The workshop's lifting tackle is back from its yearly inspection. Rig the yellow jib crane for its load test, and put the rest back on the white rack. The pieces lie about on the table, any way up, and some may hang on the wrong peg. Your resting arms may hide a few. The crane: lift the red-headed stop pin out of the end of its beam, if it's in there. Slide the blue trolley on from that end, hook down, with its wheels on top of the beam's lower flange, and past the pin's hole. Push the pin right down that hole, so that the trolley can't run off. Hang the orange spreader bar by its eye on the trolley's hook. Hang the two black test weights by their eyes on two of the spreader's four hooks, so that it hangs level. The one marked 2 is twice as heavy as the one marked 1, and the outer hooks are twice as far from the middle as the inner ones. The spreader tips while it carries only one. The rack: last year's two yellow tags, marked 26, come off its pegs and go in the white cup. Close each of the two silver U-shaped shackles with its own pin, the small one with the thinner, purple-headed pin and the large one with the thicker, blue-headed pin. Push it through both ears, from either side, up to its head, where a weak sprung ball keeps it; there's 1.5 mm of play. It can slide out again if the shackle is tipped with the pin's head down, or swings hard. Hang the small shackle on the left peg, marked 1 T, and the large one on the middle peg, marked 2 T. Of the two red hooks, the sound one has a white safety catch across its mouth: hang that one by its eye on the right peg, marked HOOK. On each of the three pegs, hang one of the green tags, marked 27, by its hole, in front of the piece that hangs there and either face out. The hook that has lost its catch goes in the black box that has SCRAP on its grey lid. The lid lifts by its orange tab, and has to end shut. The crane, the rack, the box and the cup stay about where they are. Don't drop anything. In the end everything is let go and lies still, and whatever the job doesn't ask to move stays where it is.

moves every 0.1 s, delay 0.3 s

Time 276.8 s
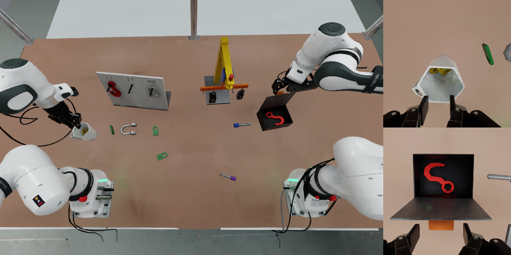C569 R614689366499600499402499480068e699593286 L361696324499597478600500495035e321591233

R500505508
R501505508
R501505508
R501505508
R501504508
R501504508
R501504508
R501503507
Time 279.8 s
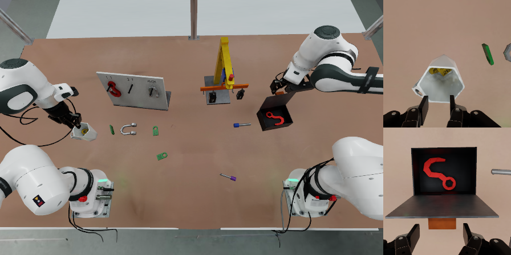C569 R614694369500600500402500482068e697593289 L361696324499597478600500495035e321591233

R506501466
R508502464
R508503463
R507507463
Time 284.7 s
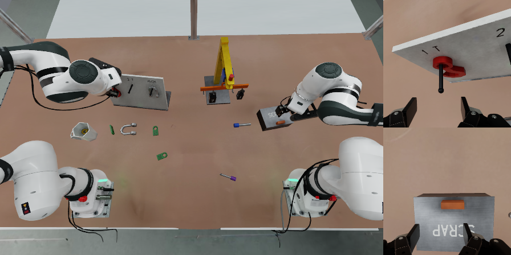C569 R623705343506600502402506483068e704594271 L398681365470587539589540479067e342570263

R497493497499499504500 L504494514508503502500
R497494498499499503500 L504494515509503502500
R497494498499499503500 L505494515509503502500
R497495498499499503500 L504495514508503502500
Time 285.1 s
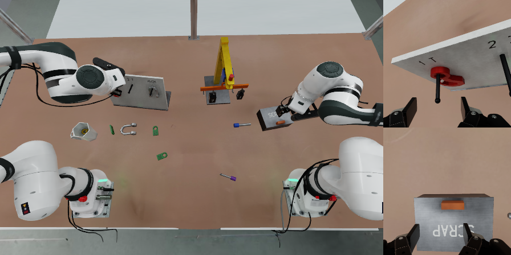C569 R623705342505600501402506482068e705595270 L401680367469585544588543479067e345569264

R497495498499499503500 L503495512507502502500
R497495499499499503500 L502495511506502501500
R497495499499499503500 L501495510506502501500
R497495499499499503500 L500495509505502501500
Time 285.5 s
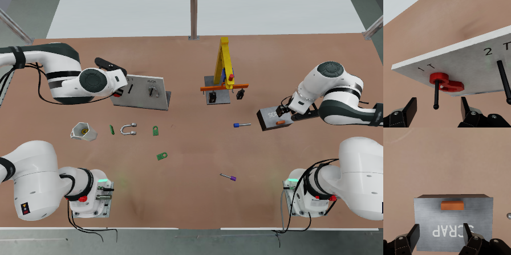C569 R623705342505600501402505482068e705595270 L402680369469582548587545479067e347568265

R497495499499499503500 L499495508505501501500
R497495499499499503500 L499495508504501500500
R497495499500500503500 L499495508504501500500
R497496498 L499495508504501500500
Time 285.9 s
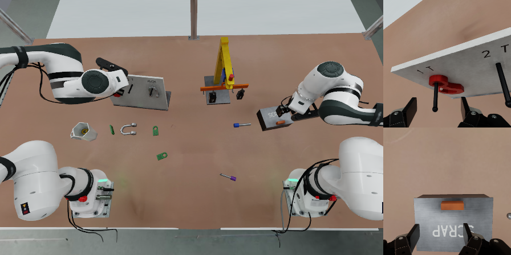C569 R623705342505600501402505482068e706596270 L403680370469582549587545479067e348568265

R499497498 L499495507504501500500
R500498498 L499495507504501500500
R501499498 L499496507504501500500
R501499498 L499496507504501500500
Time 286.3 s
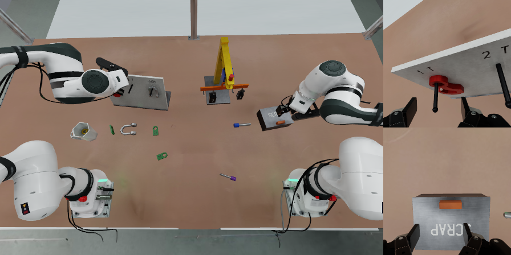C569 R622704342503600501402503482068e707598270 L403680370469581549587545479067e348568265

R501499498 L499496507504502501500
R501499498 L499496507504502501500
R501500498 L499496507504502501500
R501500498 L499495507504502500500
R501500498 L499495507504502500500
R500500498 L498496505503501500500
R500500498 L498497505503500500500
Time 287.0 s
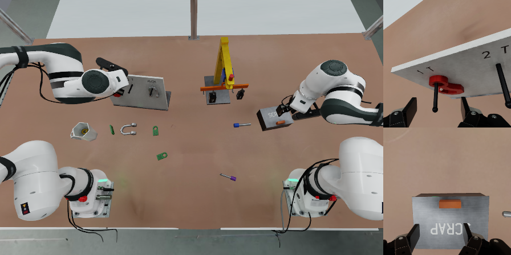C569 R622703342502600501402503482068e707598269 L403680370469581549587546479067e348568265

R500500498 L498497505503500500500
R500500497 L498497505503501500500
R500500497 L498497505503501500500
R500501497 L498497505
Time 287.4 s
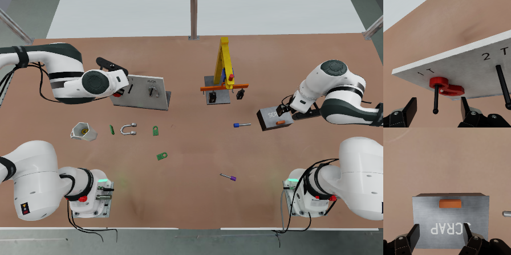C569 R622703342502600501402503482068e707598269 L403679370469581550586546479067e348568265

R500501497 L498497504
R500501497 L498497504
R500501497 L498497504
R500501497 L498497504
R500501497 L498497504
R500501497 L498498503
R500501498 L498499502
L498500500
L498500499
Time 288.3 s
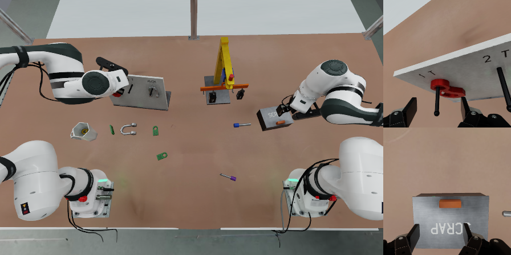C569 R622703342502600501402503482068e707598269 L403679371469580552586547480067e348568265

L498500499
L498500499
L498500499
L498500499
L499500499
L499501498
hold
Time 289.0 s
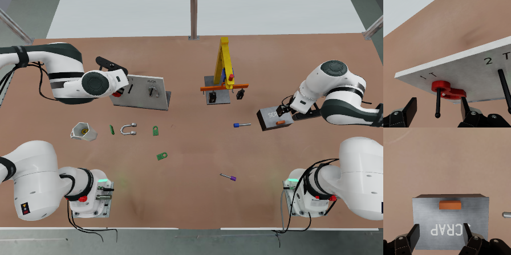C569 R622703342503600501402503482068e707598269 L403679372469579552586547480067e348568265

L500501498
L498506501
L496511505
L494517508
L493521509
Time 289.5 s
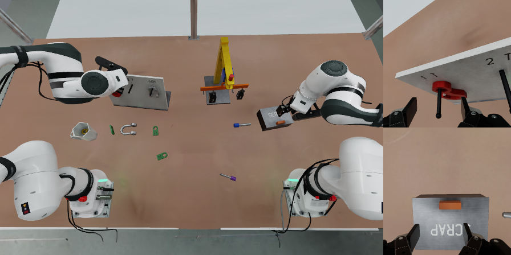C569 R622703342503600501402503482068e707598269 L402678372469579553586547480067e348568265

L493521509
L495517508
L496513508
L497510509
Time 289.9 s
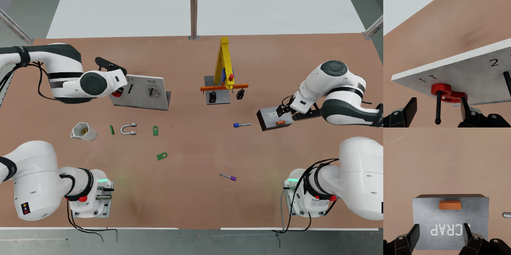C569 R622703342503600501402503482068e707598269 L401683374471580553587545479067e350567266

L497508510
L497506510
L497506510
L497506510
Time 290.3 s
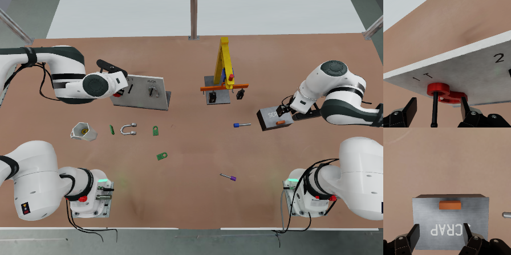C569 R622703342503600501402503482068e707598269 L400686375470580552587546479067e353566268

L498505509
L498504508
L499502507
L500501507
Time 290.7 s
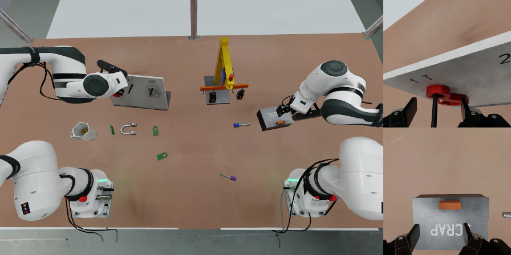C569 R622703342503600501402503482068e707598269 L399688376470580552587546479067e356566269

L500500506
L500500506
L500500506
L500500506
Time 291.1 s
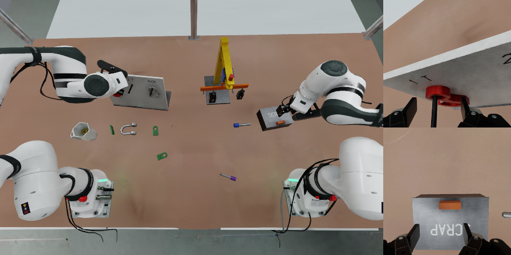C569 R622703342502600501402503482068e707598269 L399688376470580552586546479067e357566270

L500500506
L500500506
L500501505
L501501503
L502501501
L502500500
L502500500
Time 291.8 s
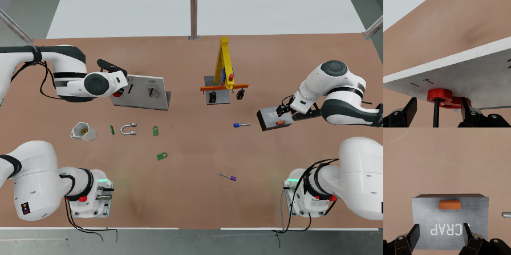C569 R622703342502600501402502482068e707598269 L398688378470580552586546480067e358565270

L502499500
L502499500
L502500500
L502500500
L502500499
L502500499
L502500499
L502500499500500500460
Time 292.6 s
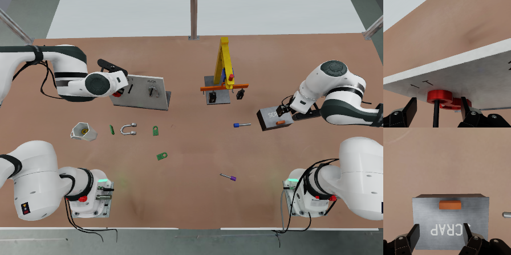C569 R622703342503600501402503482068e707598269 L398689378469580552586546480067e358565271

L502500499500500500460
L502497500499500500460
L501495501499500500460
L501494501499500500462
L501493501499500500462
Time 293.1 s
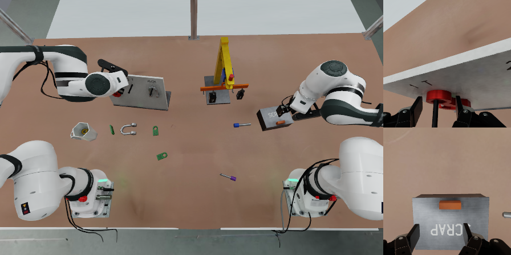C569 R622703342503600501402503482068e707598269 L399689378469579552586546480037e358565271

L500492498499500500462
L500491494
L499489485
L498488476
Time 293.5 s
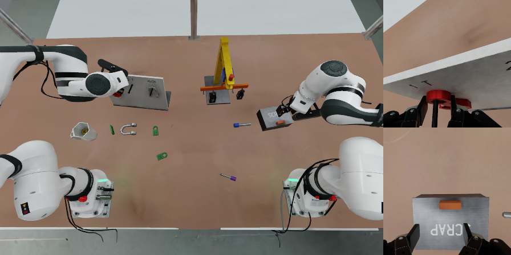C569 R622703342503600501402503482068e707598269 L399689378469579552586546480037e358565271

L497486468
L496487462
L495489466499500497490
L494489467499499496490
L493490470499499497490
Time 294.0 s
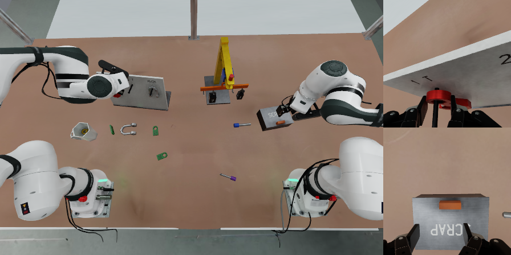C569 R622703342503600501402503482068e707598269 L399687375468578553585549480037e356566269

L493490472
L494491474
L494492477
L494493478
